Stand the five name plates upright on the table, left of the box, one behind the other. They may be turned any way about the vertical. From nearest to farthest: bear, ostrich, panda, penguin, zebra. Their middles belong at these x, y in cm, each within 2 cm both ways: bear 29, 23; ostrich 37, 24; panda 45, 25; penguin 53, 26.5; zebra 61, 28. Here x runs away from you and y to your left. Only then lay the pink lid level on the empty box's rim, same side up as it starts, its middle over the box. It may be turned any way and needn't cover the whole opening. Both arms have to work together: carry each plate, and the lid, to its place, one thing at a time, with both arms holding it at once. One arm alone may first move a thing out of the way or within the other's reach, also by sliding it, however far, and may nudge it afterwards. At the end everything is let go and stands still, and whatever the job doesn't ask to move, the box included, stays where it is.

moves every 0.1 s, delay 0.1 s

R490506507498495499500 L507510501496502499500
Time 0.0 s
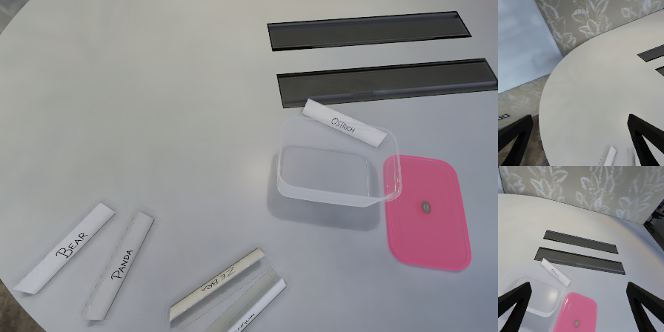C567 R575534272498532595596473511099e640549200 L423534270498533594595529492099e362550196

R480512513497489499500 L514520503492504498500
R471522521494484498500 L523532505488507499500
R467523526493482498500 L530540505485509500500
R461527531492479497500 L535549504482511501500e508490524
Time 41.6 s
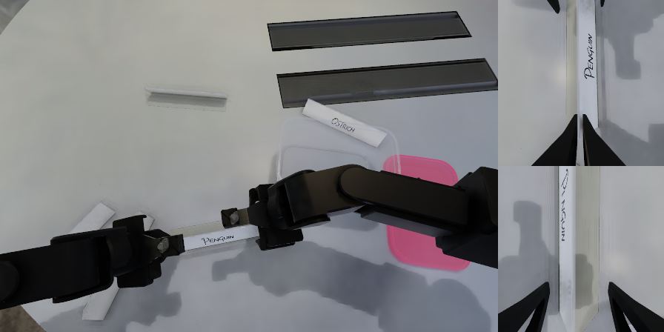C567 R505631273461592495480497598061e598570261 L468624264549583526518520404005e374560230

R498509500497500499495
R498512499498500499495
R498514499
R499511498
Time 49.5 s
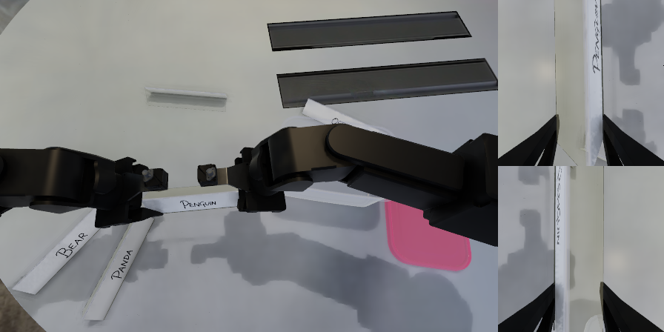C567 R496618286460592500491496600043e589562266 L460618284547588506507504400043e380554237

R483497556505507500490 L481495565505503501490
R485497556504507500490 L484494565504503501490
R486497558504507500490 L485494565504503501490
R487497557503506499490 L485494565504502501490
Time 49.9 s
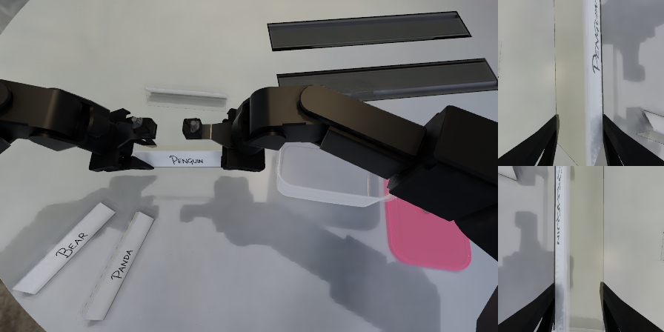C567 R490617306460591508500491600043e577561270 L453618307547588506498508400043e389555247

R488502556503506499490 L485499563503501500490
R489508556503506499490 L487505561502501499490
R494525544502506498490 L491521548500499498490
R498539534501505498490 L496533535499498497490
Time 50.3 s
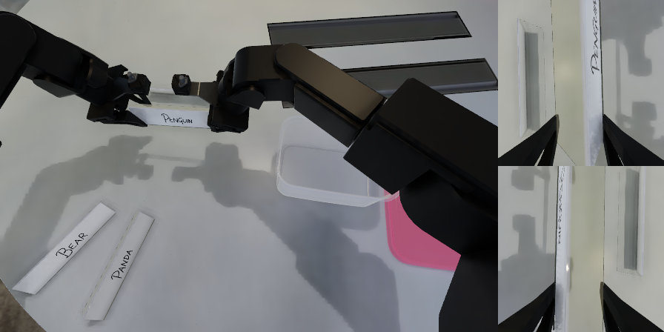C567 R484618327460590515507487599043e562560273 L447619330546589509489515402044e406558260

R499546516499503499490 L497540515498498498490
R498548504498502498490 L495540503498498502490
R501537499 L497530498
R500528499 L498520499
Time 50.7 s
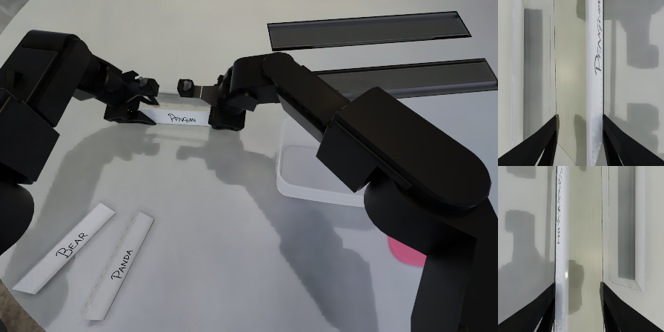C567 R482631333461590517509486599043e552565274 L446633337547588509491514401043e420562267

R501517499 L499508500
R501511499 L500502500
R501510499 Le503497501
R501510499
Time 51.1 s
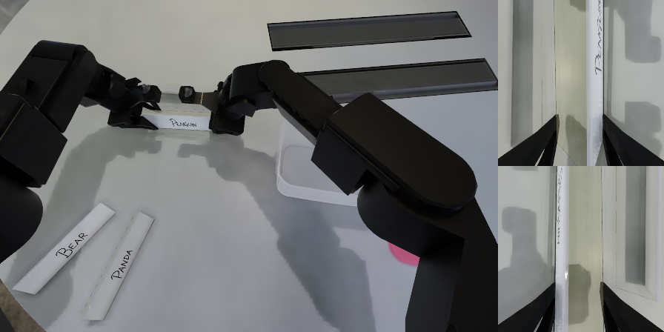C567 R482634333461591516508486599043e551567274 L446637337548587508491514401043e421564268

R500509499 L498498500
R500507499 L499497501
R501506500 L500497501
R502505500 L500498501
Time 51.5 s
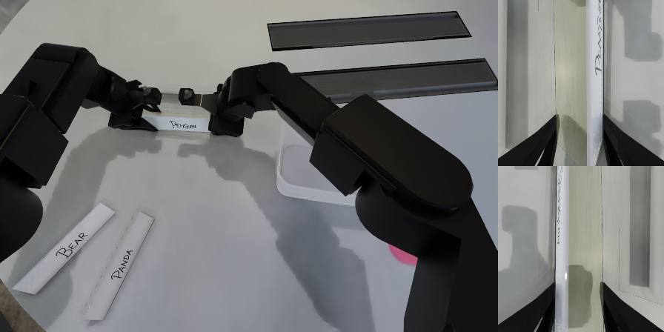C567 R482635333461591516508486599043e550568274 L446638336547588508491514401043e422564268

R502504500 L502497501
R503504500 L502497501
R502504500 L502497501
R502503500 L501497501
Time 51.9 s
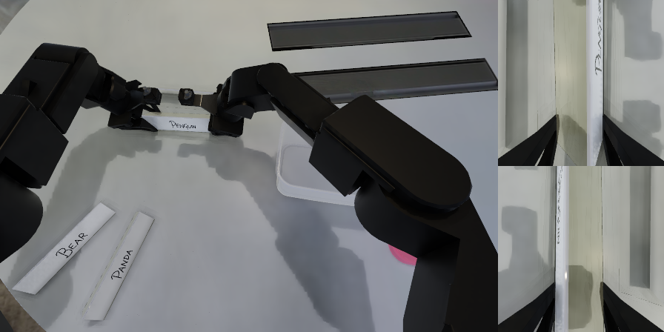C567 R482635333461591516508486599043e550568274 L446638336546588508491513401043e422564268

R502503500 L502497501
R502502500 L502497501
R502502500 L501497501
R502502500 L501498501
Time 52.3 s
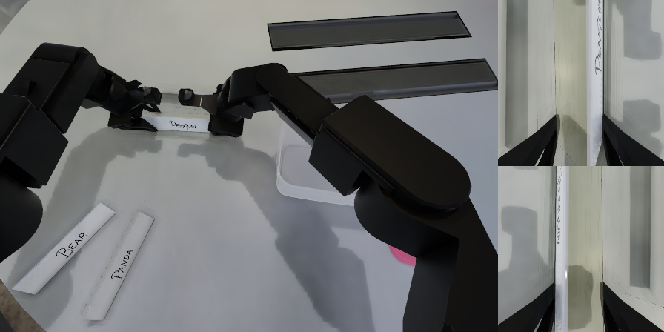C567 R482636333461591516509486599043e550568274 L446638336546588508491513401043e422564268

R502502500 L501498501
R501502499
R501502499
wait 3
R500500499500500500514 L500499500500500500514
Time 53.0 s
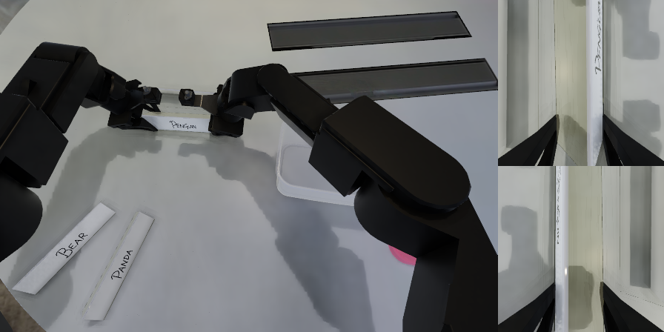C567 R482636333461591516509486599043e550568274 L446637336546588508491513401043e422563268

R500500499500500500514 L499499500500500500513
R498500499500499501513 L499500500500500500512
R497495500 L498505498
R498493501 L499507497
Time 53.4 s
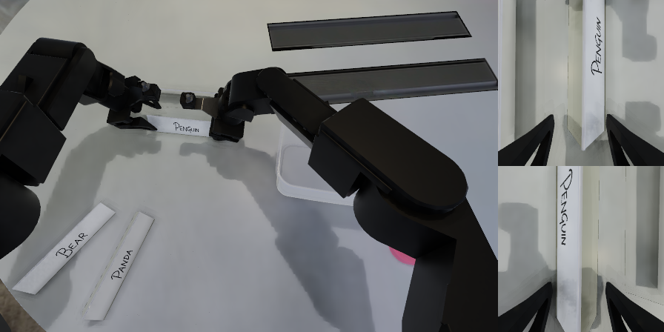C567 R482638332463591516509487599055e550569274 L446635337547588509491514401054e422562268

R498493501 L499506498
R499495502 L498505498
R499491501 L499491497
R500486501 L499478496
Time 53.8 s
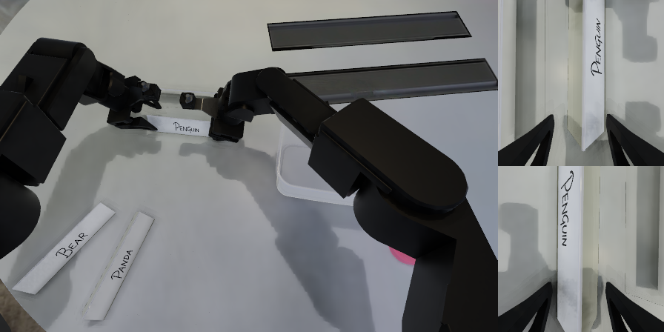C567 R482638332462591516509487599055e550569274 L446636337546588508491514401054e422562268

R499480501 L500467496
R499476501 L498460498503499499500
R499475501 L499469495503498499500
R498475500 L500482492502499499500e477493489
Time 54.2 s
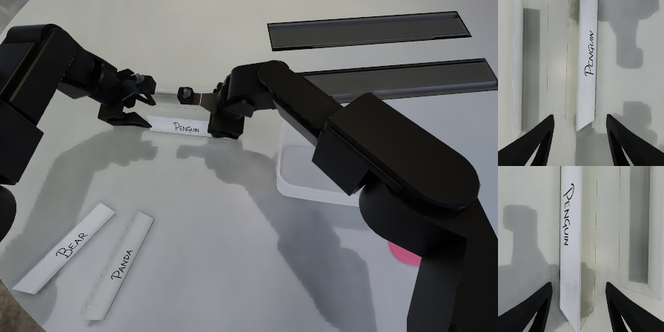C567 R482633332462591515508487599055e552566274 L445627335545589508494512401054e415559265

R499473497500499501515 L500490490501499499500e481494490
R499471494500498501515 L493497487500499505500
R501474487500495501508 L495492488500497502500
R502478481499493502500 L496494487500497501500
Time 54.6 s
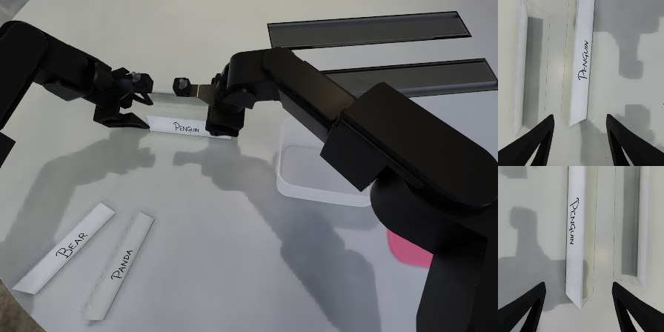C567 R483624330463592514507488599069e555563274 L446623331545589510498513401054e407558261

R503484474498491502500 L497495481500496502500
R504489471498489501500 L497496474500495503500
R503491469498488501500 L494499464500495504500
R503492470498489501500 L497495459499493503500
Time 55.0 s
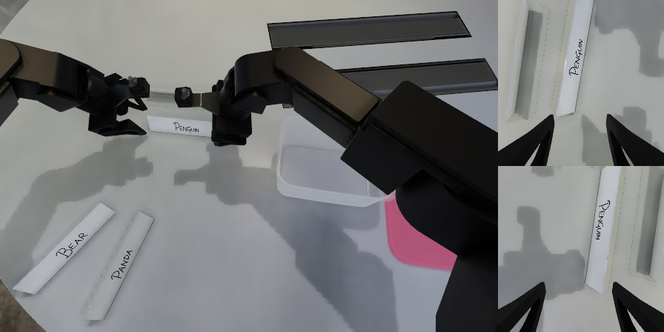C567 R485621320461592506494491599070e563561273 L445621325542590515510512401054e397557254

R504492470498489501500 L499494451499492504500e463486465
R505493470498489500500 L501495447499491504500
R505493471498489500500 L501497440498490505500
R504494470498489500500 L503499438498489504500
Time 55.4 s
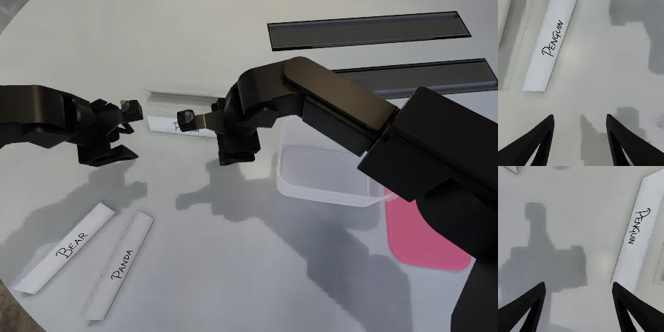C567 R487619308460592497480495598070e569561272 L442620309532592521529512405054e383554241

R505495472499489500500 L504498438498489503500
R506496473499490500500 L504497440497487503500
R505497476498491499500 L503497443497486503500
R505498477498491499500 L503498445497487503500
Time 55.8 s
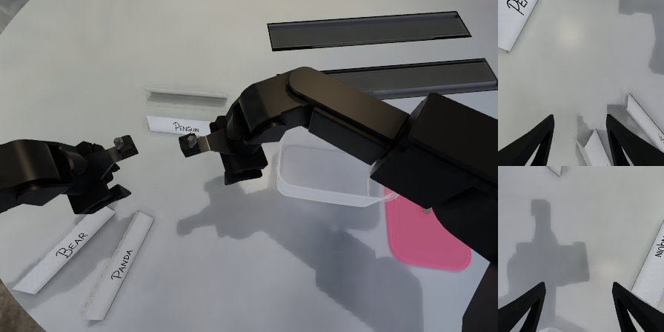C567 R489618297461591489466497594070e573560271 L440620289520595524552511415054e374554228

R504500481499493499500 L502499448496486503500
R505501482499494499500 L501500451495484503500
R505504485499495499500 L502500455495484502500
R504506486499495500500 L501502457494484502500
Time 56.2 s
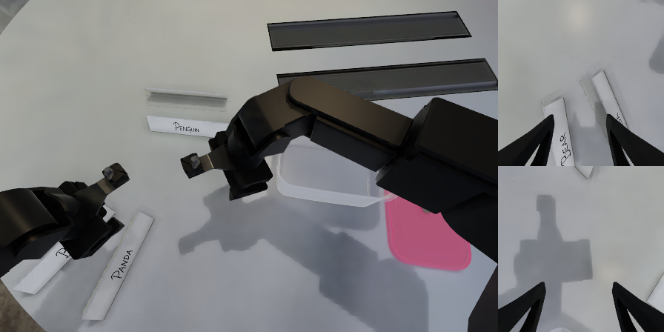C567 R490618290463592484457499590070e575560271 L438620273508597524573511433054e370554222

R503508491499497500500 L499504459493483502500
R503511496 L499505462493483501500
R501510497 L501506467494486501500
R501506497 L502508471494488501500e506497511
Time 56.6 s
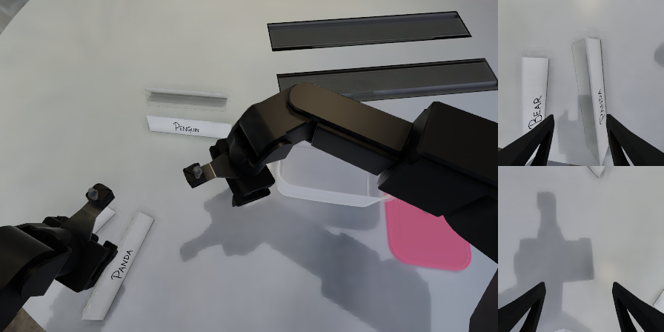C567 R491620288465592483454499589070e575561271 L436620260499599517590508457054e370555222

R501503498 L504512477495492500500e507498512
R501502498 L502511485498496501500
R501502498 L501506492
R501502499 L503503494
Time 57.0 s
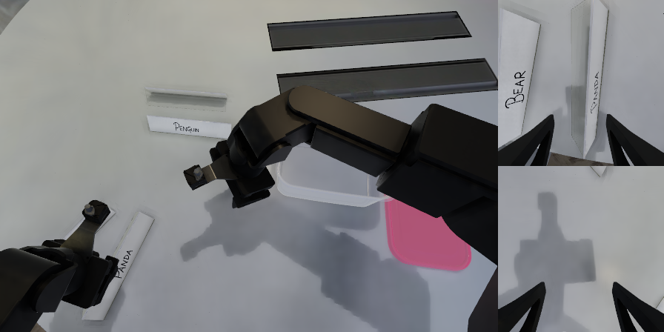C567 R491621287465592482454499589070e575561271 L436625253496599511595507470054e372555226

R501502499 L502501496
R501502499 L502501497
L502501497
L501501498
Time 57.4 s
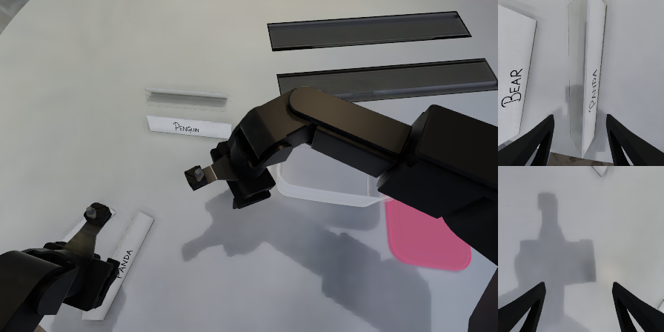C567 R491621287464592482454500589070e576562271 L436625252496599511595507469054e372556226

hold
hold
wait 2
L500508498
L500516497500501500500
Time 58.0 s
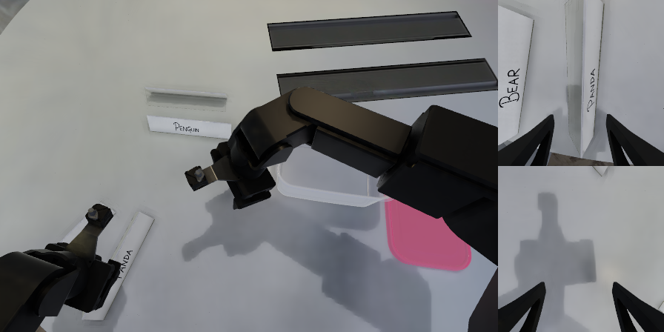C567 R492621287465592482454500589070e576562271 L437626252497599511595507469054e372556226

L500519496499501500475
L500516500500501500475
L500511503501500501486
L499507503
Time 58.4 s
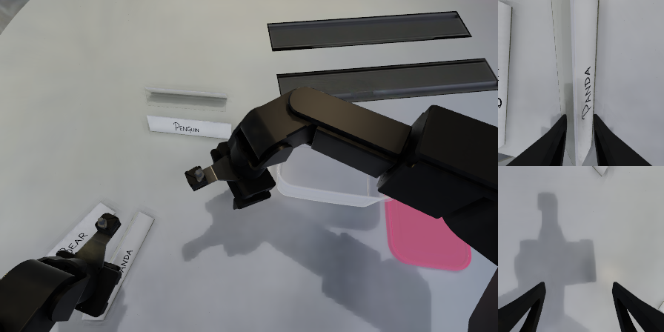C567 R492621287465592482454500589070e576562271 L437632249498600510594506467028e372559227

L499503504
L498502505
L498501505501499500472
L498501505501499500472
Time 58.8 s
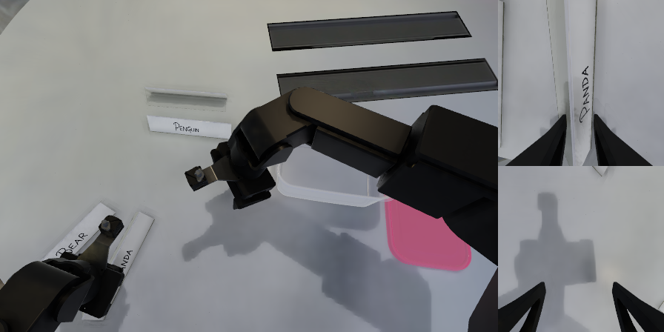C567 R492621287465592482454500589070e576562271 L438633249497600510594506466022e373560228

L497500505501499501485
L497501505501499501485
L498500505501499501485
L498499504
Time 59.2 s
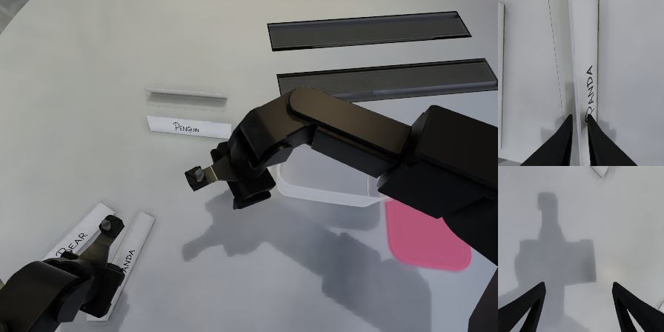C567 R492621287465592482454500589070e576562271 L438633249497599510594506466015e373560228

L498496504
L499494504
L499492504
L500489504
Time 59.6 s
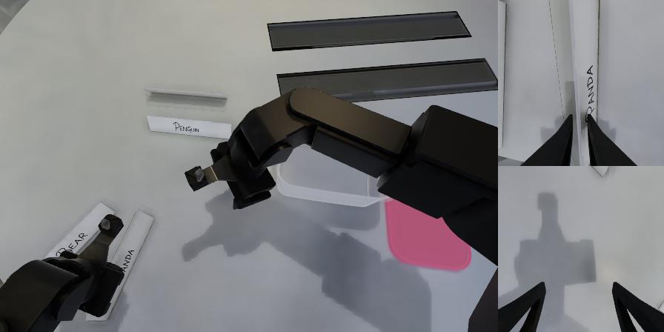C567 R492621287465592482454500589070e576562271 L437633249497600509594506466014e373560228

L500488504
L502487503501501499489
L503486503501503499492
L505487506502506499494
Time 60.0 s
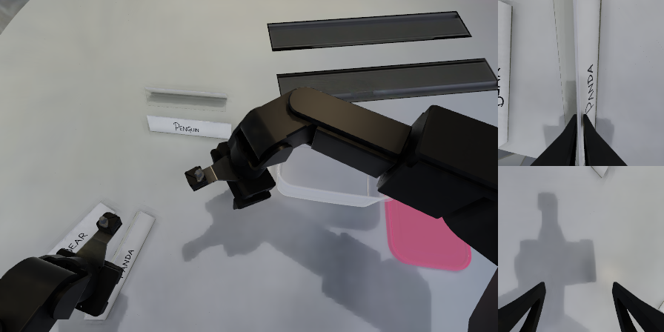C567 R492621287465592482454500589070e576562271 L437631250496600508594506465006e373558228

L506490508502508500495
L506493511502510500495
L508494514503512500500
L509495515502513500496e507486508
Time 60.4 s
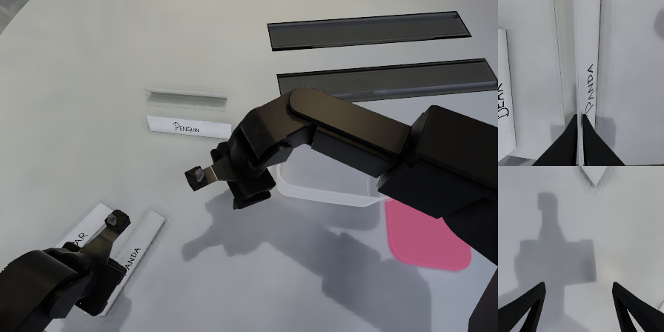C567 R492621287465592482454500589070e576562271 L440628252499600509588505453005e373556228

L510496514502514500496e508485510
L509495515502513501496
L509496515502513501496
L510496516502513501496
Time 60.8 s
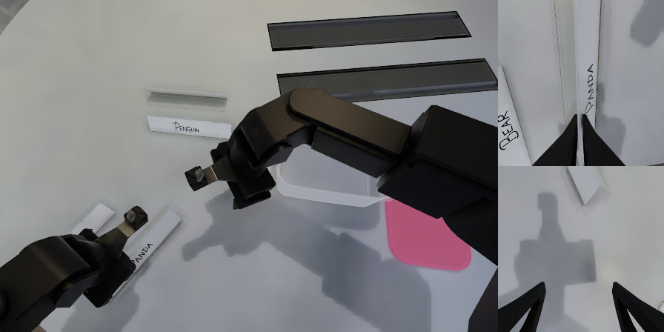C567 R492621287465592482454500589070e576562271 L444628256502600509577505436005e375553231

L509495516502513501496
L510495516502513500496
L509495517502513500496
L508496516502512501496
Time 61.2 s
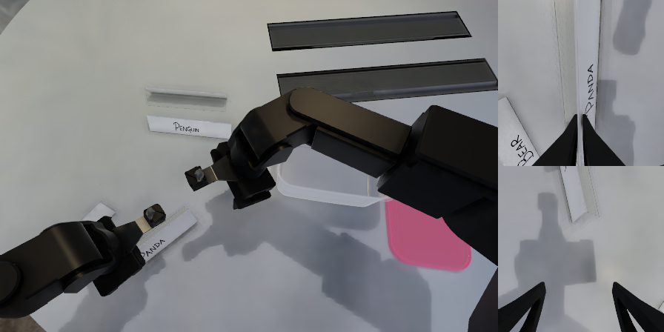C567 R492621287465592482454500589070e576562271 L448628259504600508562504421005e378551234

L508496516503510501496
L505497511502506500496
L504498508502504500496
L503500507502504500496
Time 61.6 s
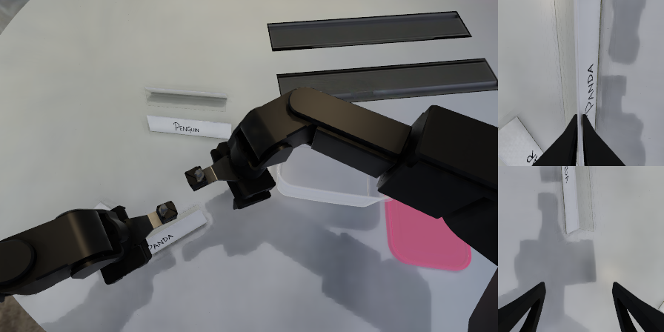C567 R492621287465592482454500589070e576562271 L451629263505600508552505415005e380551237

L504501507502505501496
L503503505501503501496
L502504503
L501503501
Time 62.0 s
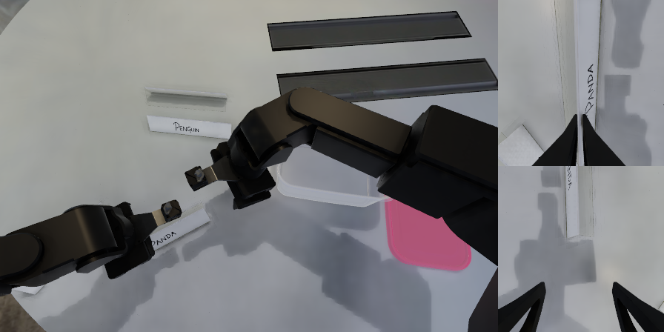C567 R492621287465592482454500589070e576562271 L452630265505599510548506412005e381551238

L501502499
L502500500
L502500500
hold
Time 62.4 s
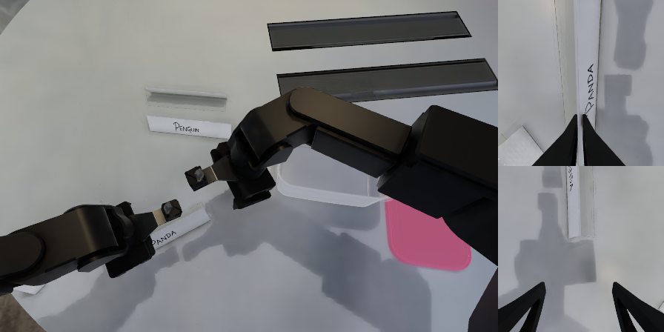C567 R492621287465592482454500589070e576562271 L452630266505599510548506412005e381551238

hold
hold
hold
L500500499500501500540
L500500499500501500540
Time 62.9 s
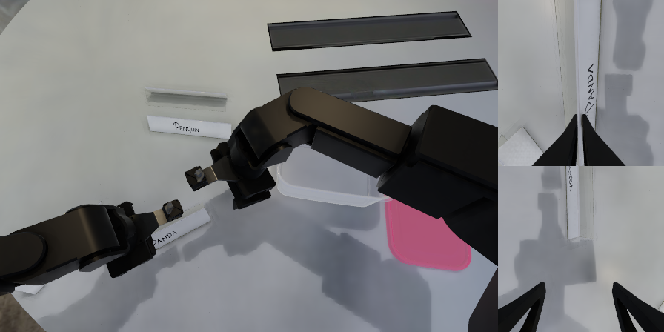C567 R492621287465592482454500589070e576562271 L452630266505599510547506412009e382551239

L500498499500500500540
L500496500500500500522
R488503494 L493489496503501493509
R476507488 L486483492507501486500
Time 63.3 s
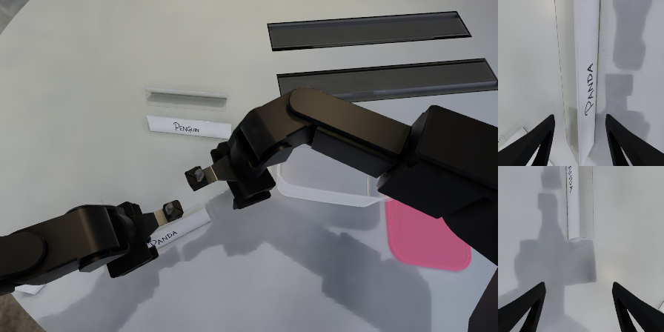C567 R491621287464592482455500589070e575562271 L452630265507599510546506411054e380551237

R471509483 L476485491508498486500
R469508480499496500500 L483488491508499488500
R476506485500497499500 L491491492506501490500
R487504492 L495494493503501494500
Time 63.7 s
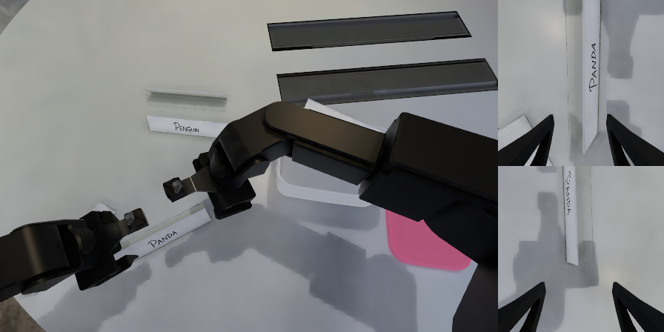C567 R482624283464591482455500589070e570564272 L445628263523595519547506412055e370552221

R489504492 L494495495503500496500
R488504492 L497495495504502495500
R486504490 L494495494503500495500
R487504491 L494496494502499495500
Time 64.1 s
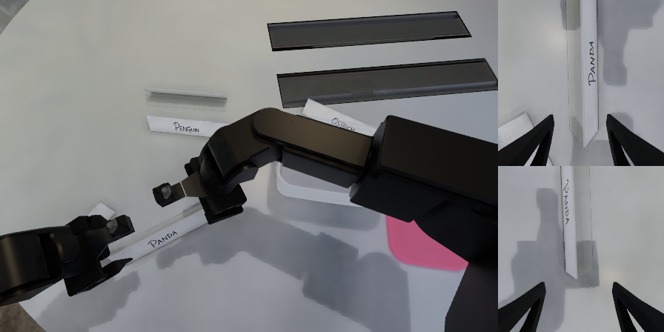C567 R479625281464592482455500589070e567565273 L443626262530593523547507412055e367552214

R490503493 L497497494502501496500
R490503493 L496498494502501496500
R490503493 L495498495502500496500
R490503492 L494498496501499497500
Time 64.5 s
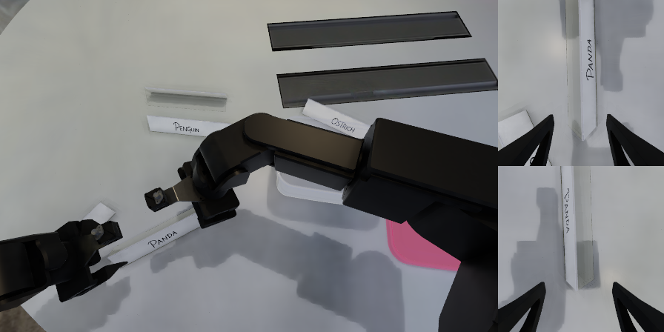C567 R476626280464592482455500589070e565566273 L442626261536590525546506412055e365553209

R493502494 L497498497
R495501495 L498498498
R496501496 L500498498
R495501496 L500498498
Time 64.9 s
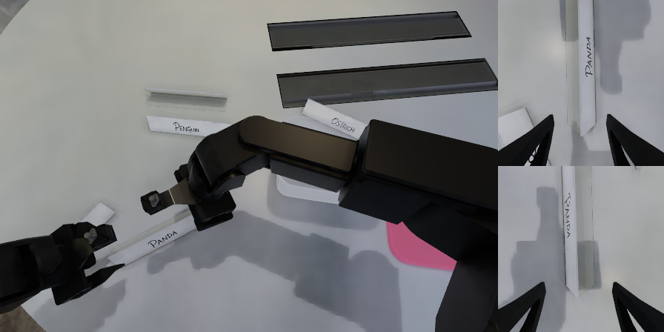C567 R475626279464592482455500589070e564566273 L441626260537589526547506412055e364553206

R496501496 L500498498
R497501497 L499498499
hold
hold
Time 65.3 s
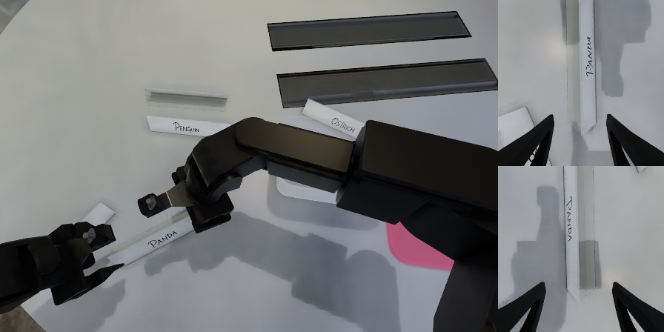C567 R474626278465592482454500589070e563566273 L441626260537589526547506412055e364553206

hold
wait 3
R501510502500499500500 L503508500500499500500
R503521504500498500500 L507515500
R503524503 L508519497499500501475
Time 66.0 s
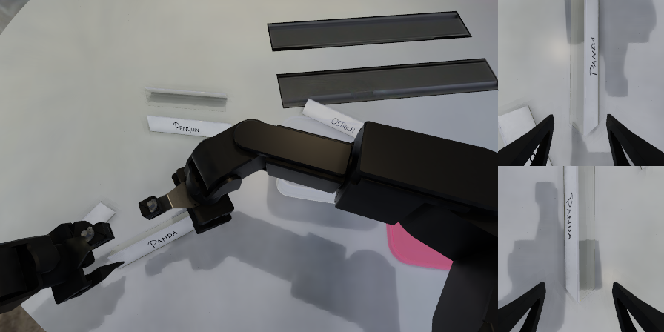C567 R474629278465592482452499588070e563567273 L440627261537589528550507413055e364553206

R503521505 L509517496499502500475
R501512505499501501489 L506512495499502500486
R500507503499500501489 L503508497
R500504503500501500494 L504504499
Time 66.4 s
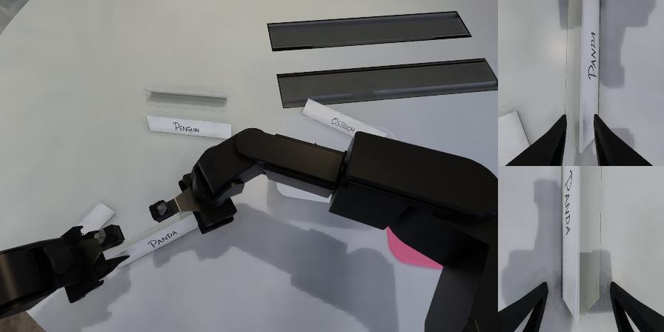C567 R475636278465592481451500587061e562572273 L442632261537589528550507414028e365555209

R499502503 L504503498
R500500502 L503502499499501500471
L503502499499501500471
R500500502 L502502499500501501485
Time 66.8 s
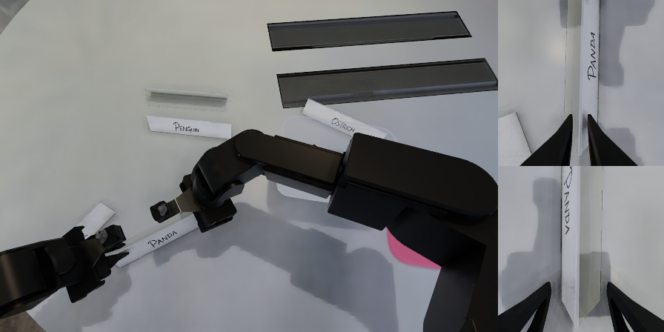C567 R475637278466592481451500587058e562573273 L442632261537589528550507414014e365555210

L503502499500502501489
L503502498499502500489
L502502498499501500489
L501500499
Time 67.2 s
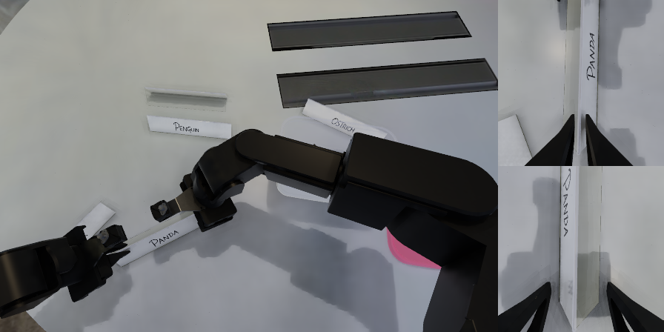C567 R475637279466592481452500587058e562573273 L443632261537588529550507413011e365555210

L500498499
L500495500
L500493500
L500491500
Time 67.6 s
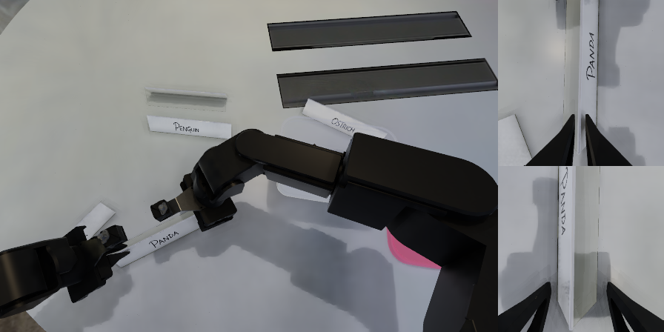C567 R475637279466592481452500588058e562573273 L443632260537589527549506413011e365555210

L500489501
L501485502
L501484502
L501484502502500499494
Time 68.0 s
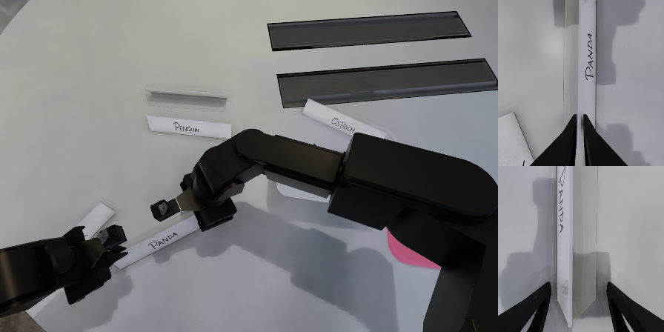C567 R475637279466592481452500588058e562573273 L442630260536590525549505413006e365554210

L501486502503500499495
L501486503503499499495
L500486502502499499495
L501484503
